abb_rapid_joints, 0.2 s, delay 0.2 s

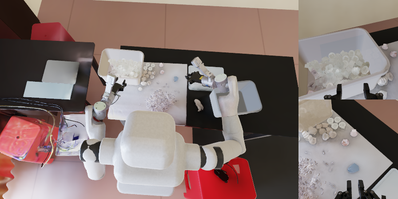R joints 16 42 -10 -101 9 50 57, 479 -219 167, 46 54 -71, 76 -65 0, 13. L joints 20 8 -6 -134 1 49 -23, 422 193 173, 86 -26 -44, -30 -95 -1, 40. Camera -20 12 1219, 30 0 -95, 5 -100 2
T_ROB_R: MoveAbsJ [16.5,42.5,-9.7,-101.1,8.8,50.1,56.8], vmax, fine, tool0;
T_ROB_R: g_MoveTo 12.6;
T_ROB_L: MoveAbsJ [19.9,7.8,-6.3,-134.2,0.8,49.4,-23.0], vmax, fine, tool0;
T_ROB_L: g_MoveTo 40.4;

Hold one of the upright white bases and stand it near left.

T_ROB_R: MoveAbsJ [20.6,46.0,-17.1,-103.3,7.2,48.2,63.4], vmax, fine, tool0;
T_ROB_R: g_MoveTo 12.3;
T_ROB_L: MoveAbsJ [22.4,5.0,3.9,-131.7,5.5,48.2,-17.2], vmax, fine, tool0;
